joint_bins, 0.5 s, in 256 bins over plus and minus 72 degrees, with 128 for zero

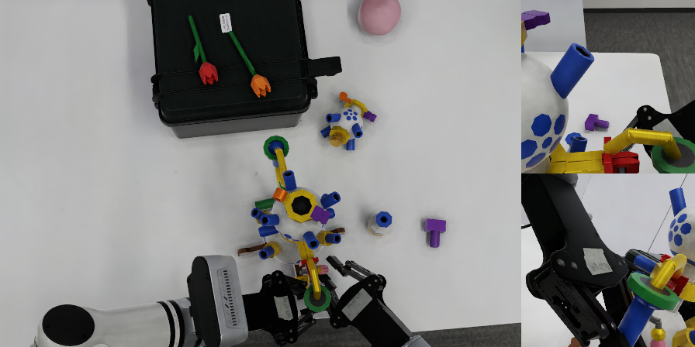R joints -22 124 -122 -43 158 54 -196, 263 -72 96, 78 57 -25, 62 -65 43, 21. L joints -26 -98 159 75 -148 -18 121, 222 -45 118, 13 -84 -52, -99 -16 1, 14. Camera 160 27 977, 27 -1 -96, -5 -100 0

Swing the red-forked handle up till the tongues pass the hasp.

119 120 125 120 127 132 130 86 128 128 128 128 128 128 128 0
